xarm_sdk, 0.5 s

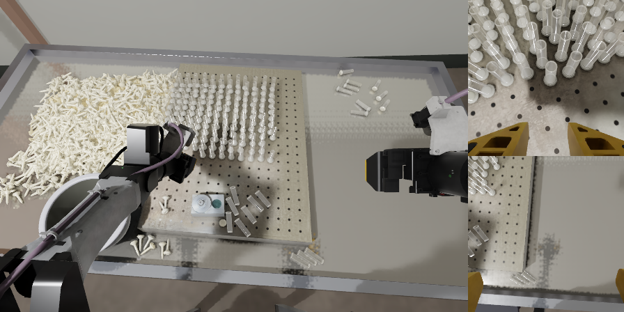R 273 -278 319, 49 0 -87, -1 -100 -1, 94. L 427 141 100, 58 -34 -74, -50 -87 0, 27. Camera 103 18 701, 47 -2 -88, -4 -100 0
right.set_servo_cartesian([273.4, -277.8, 318.7, -179.5, -29.2, -1.1])
right.set_gripper_position(850)
left.set_servo_cartesian([427.5, 140.6, 99.8, 179.7, -42.2, -29.7])
left.set_gripper_position(244)

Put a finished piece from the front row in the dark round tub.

left.set_servo_cartesian([445.4, 126.7, 89.7, 179.8, -43.2, -30.9])
left.set_gripper_position(234)
